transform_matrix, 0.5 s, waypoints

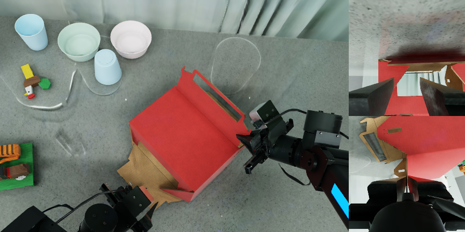R 419 -213 165, 48 58 -66, -66 73 17, 3. L 300 -2 59, 56 -65 -52, 77 64 3, 41. Camera 168 6 853, 40 -9 -91, -2 -100 8
right matrix: -0.581 -0.660 0.476 0.419 -0.352 0.731 0.585 -0.213 -0.734 0.172 -0.657 0.165; gripper: 0.003
left matrix: -0.308 0.770 0.558 0.300 0.415 0.637 -0.650 -0.002 -0.856 0.031 -0.516 0.059; gripper: 0.041

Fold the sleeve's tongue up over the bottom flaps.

right matrix: -0.581 -0.661 0.475 0.419 -0.351 0.730 0.586 -0.213 -0.734 0.174 -0.656 0.165; gripper: 0.000
left matrix: -0.282 0.806 0.521 0.263 0.558 0.579 -0.594 -0.035 -0.780 0.123 -0.613 0.059; gripper: 0.001
